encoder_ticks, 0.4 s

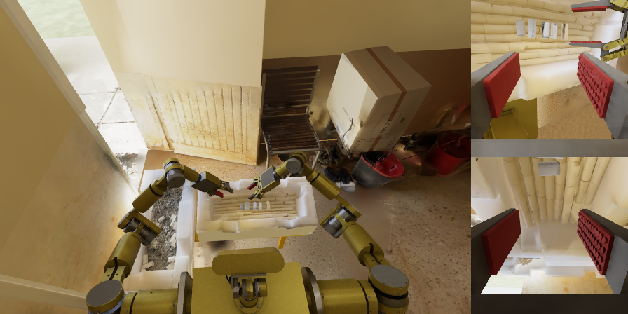R joints -36 87 -139 73 66 -80 -40, 548 -56 214, 0 61 -79, -100 -1 -1, 50. L joints -146 -84 139 -96 -61 91 -71, 502 68 303, 10 -56 -82, 0 -83 56, 51. Camera -112 16 1328, 63 0 -77, -4 -100 -3
1639,3039,467,2881,2800,1142,1588,50,382,1087,3626,952,1354,3080,1243,51

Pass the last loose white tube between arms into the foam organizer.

1646,3037,467,2884,2802,1137,1595,52,382,1084,3627,958,1352,3080,1245,51
